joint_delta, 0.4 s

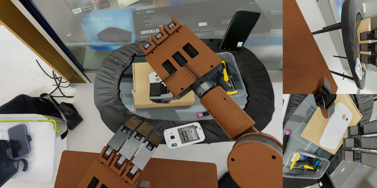R joints 107 -114 -93 -93 -149 -43 109, 508 -82 96, -4 -26 -97, -96 27 -3, 49, tips -129 -47 138, -162 -117 127, -127 -136 127, -100 -158 117. L joints -47 -106 -66 78 -149 -63 6, 247 -23 -10, 14 -25 -96, 96 27 7, 114, tips -132 41 142, -206 169 110, -183 201 109, -153 225 99. Camera 274 -41 565, 36 6 -93, 8 -100 -4

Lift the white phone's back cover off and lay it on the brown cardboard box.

R503535468514498525543499t500500500i500500499r500500500 L522447510470514495582499t500500500i500500500m501500501r500500500
